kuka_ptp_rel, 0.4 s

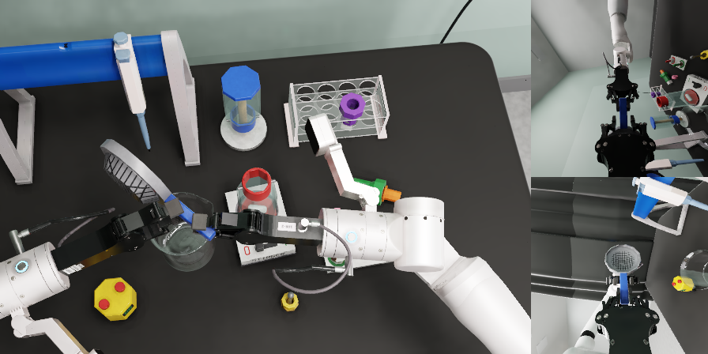R joints 32 35 -39 -93 131 48 2, 434 25 287, 16 98 7, 13 5 -99, 18. L joints -54 63 72 -99 38 -30 20, 449 63 291, 34 -94 0, 13 4 -99, 35. Camera 179 -19 1007, 39 -4 -92, -11 -99 0

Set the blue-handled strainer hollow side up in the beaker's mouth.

R: GRIP(3.3)
L: PTP_REL {A1 1.20, A2 6.96, A3 -0.14, A4 -0.88, A5 1.48, A6 -3.85, A7 5.59}
L: GRIP(35.7)
